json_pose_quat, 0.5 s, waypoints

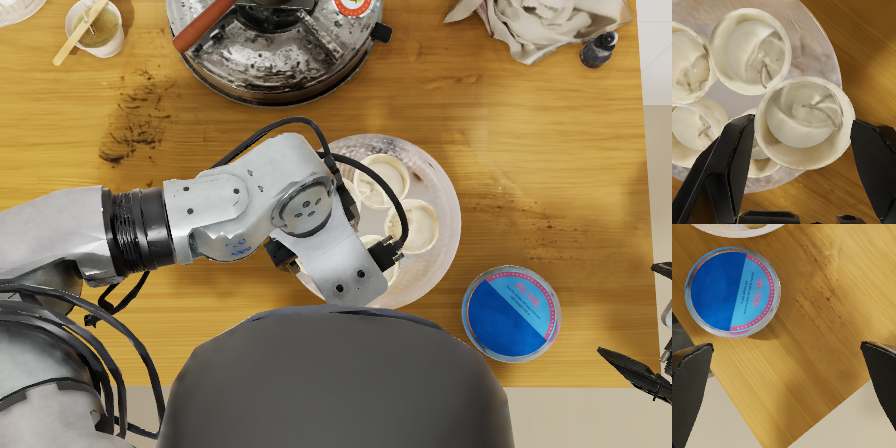R 148 -245 128, 37 56 -74, 83 -56 0, 82. L 201 32 80, -16 -12 -98, -59 81 -1, 53. Camera 105 13 774, 17 1 -99, 4 -100 0
{"right": {"position": [0.148, -0.245, 0.128], "rotation": [0.169, -0.825, -0.438, -0.315], "gripper": 0.082}, "left": {"position": [0.201, 0.032, 0.080], "rotation": [0.095, 0.306, -0.947, 0.035], "gripper": 0.053}}

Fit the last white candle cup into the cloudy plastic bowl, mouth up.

{"right": {"position": [0.148, -0.244, 0.128], "rotation": [0.170, -0.825, -0.438, -0.316]}, "left": {"position": [0.205, 0.026, 0.051], "rotation": [0.080, 0.303, -0.945, 0.095], "gripper": 0.047}}
